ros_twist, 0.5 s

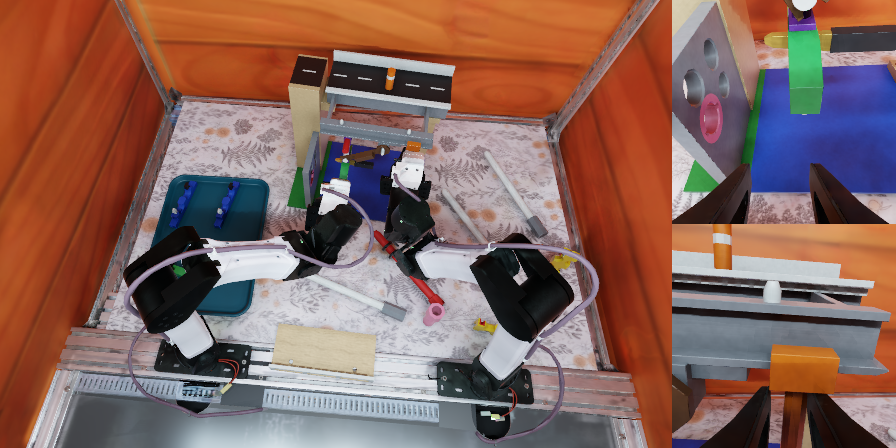R 420 -106 240, 99 -10 14, -11 -99 9, 21. L 353 50 139, 91 -4 -40, -7 -100 -6, 34. Camera -135 19 940, 47 2 -88, 8 -100 2

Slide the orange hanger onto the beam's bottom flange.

right_twist: {linear: {x: 0.002, y: 0.021, z: 0.000}, angular: {x: 0.01, y: 0.01, z: 0.01}}
right_gripper: {position: 0.021}
left_twist: {linear: {x: 0.000, y: 0.000, z: 0.000}, angular: {x: 0.00, y: 0.00, z: 0.00}}
left_gripper: {position: 0.035}
